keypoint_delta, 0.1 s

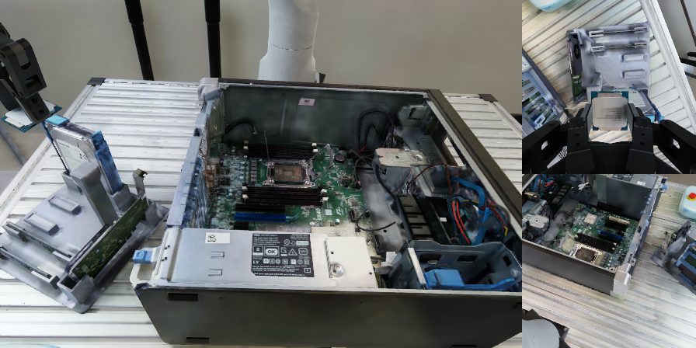R -271 210 321, 4 100 8, -88 0 47, 39. Camera 459, 4 70 71, 100 -5 0

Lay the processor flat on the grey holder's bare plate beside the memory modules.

R479521479494501513508501497
